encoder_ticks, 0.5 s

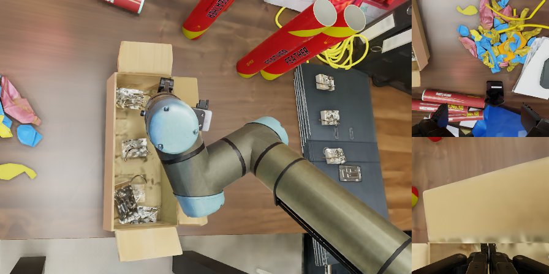R joints 120 -69 113 -149 -109 -58, 489 33 83, 36 -16 -92, -93 3 -37, 3. L joints 73 -126 111 -103 -82 -16, 376 372 437, 48 2 -87, -3 100 0, 88. Camera 275 228 849, 18 -37 -91, 2 -93 38
3416,1268,3332,353,808,1385,3,2879,611,3316,873,1121,1871,88

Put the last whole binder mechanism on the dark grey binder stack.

3435,1135,3304,517,803,1406,0,2879,611,3316,873,1121,1871,88
